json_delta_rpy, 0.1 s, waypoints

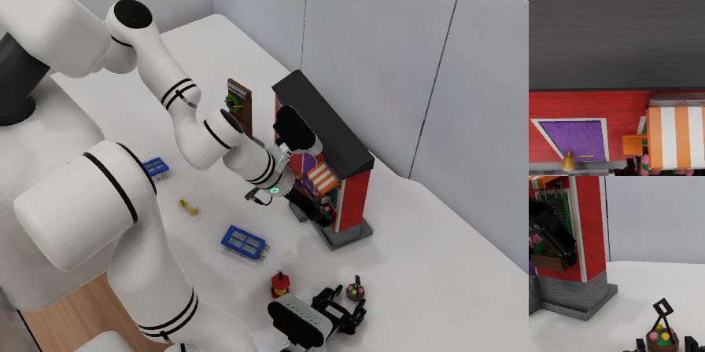R 376 -244 22, 91 28 -30, 29 -96 -1, 43. L 422 -99 101, 57 -11 -82, -19 -98 0, 57. Camera -104 -627 989, 41 54 -73, 80 -60 0

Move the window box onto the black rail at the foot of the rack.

{"right": {"rotation": {"roll": 0.0, "pitch": 0.5, "yaw": 0.0}, "grip": 0.73}, "left": {"position": {"x": -0.7, "y": 0.0, "z": -0.6}, "rotation": {"roll": -0.1, "pitch": 0.1, "yaw": 0.2}, "grip": 0.80}}
